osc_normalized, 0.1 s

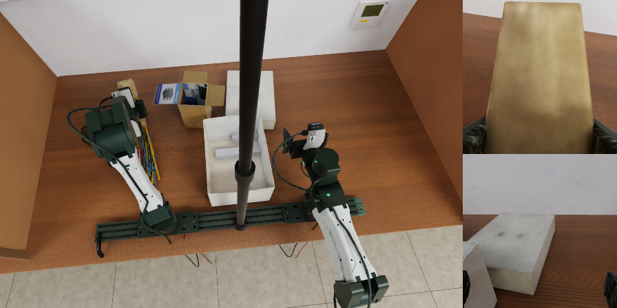R 240 -217 188, 99 12 -8, 12 -99 -5, 93. L 497 401 81, 89 22 -40, 24 -97 1, 66. Camera -190 34 890, 46 -3 -89, -9 -100 -2

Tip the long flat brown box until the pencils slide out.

[0.000, 0.000, 0.000, 0.000, 0.000, 0.000, -1.00, 0.045, 0.013, -0.013, -0.006, 0.021, -0.001, 0.49]
